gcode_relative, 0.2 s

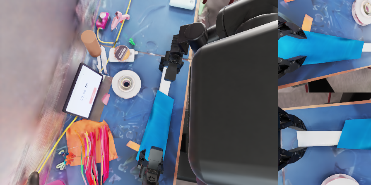R 105 -339 13, 1 3 -100, 100 -5 0, 55. L 117 95 19, -2 -43 -90, -100 4 0, 58. Camera 187 43 925, 5 -25 -97, -98 -20 0

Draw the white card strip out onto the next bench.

T1 G91 G1 X-2.0 Y-29.2 Z0.2 A0.0 B0.0 C0.0 S52.7
T2 G91 G1 X0.0 Y0.0 Z0.0 A0.0 B0.0 C0.0 S56.2
